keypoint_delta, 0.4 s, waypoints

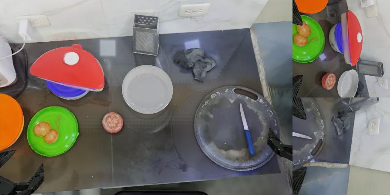R 419 837 190, -23 56 80, 96 -1 28, 95. L -347 851 91, 32 57 76, 92 -1 -38, 95. Camera 1022, 0 95 30, 100 0 0

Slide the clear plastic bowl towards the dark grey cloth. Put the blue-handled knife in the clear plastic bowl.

R487511502523525490498528474 L542506528485508499514506489
